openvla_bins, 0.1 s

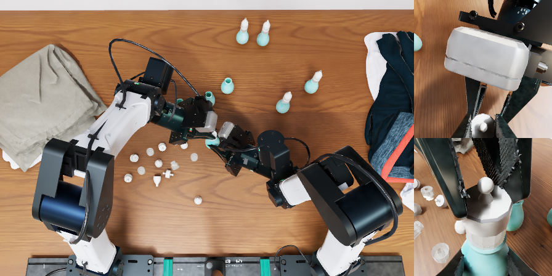R 18 11 887, -80 -34 50, 52 -80 29, 27. L 10 -12 828, 81 32 50, -18 94 -30, 19. Camera 908, 1 -33 -94

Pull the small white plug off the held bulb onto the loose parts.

128 128 128 128 128 128 44 127 126 124 128 128 128 25
